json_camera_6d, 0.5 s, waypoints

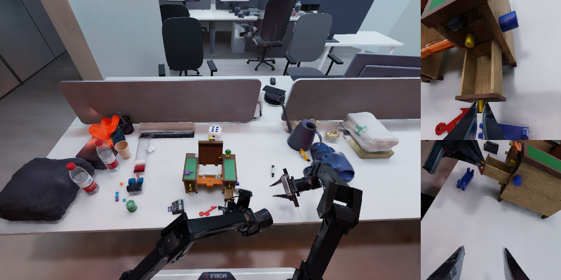R 293 235 835, -86 32 38, -16 -90 41, 40. L 90 286 819, -26 -17 95, 90 32 30, 9. Camera 865, 1 -69 -72
{"right": {"position": [0.293, 0.235, 0.835], "rotation": [-0.477, -0.293, -0.829, -0.157, -0.900, 0.408], "gripper": 0.040}, "left": {"position": [0.090, 0.286, 0.819], "rotation": [0.351, -0.934, -0.072, 0.901, 0.316, 0.298], "gripper": 0.009}}

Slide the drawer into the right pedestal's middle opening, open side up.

{"right": {"position": [0.293, 0.235, 0.835], "rotation": [-0.478, -0.293, -0.828, -0.156, -0.899, 0.409], "gripper": 0.040}, "left": {"position": [0.091, 0.263, 0.842], "rotation": [0.348, -0.935, -0.071, 0.901, 0.313, 0.299], "gripper": 0.000}}
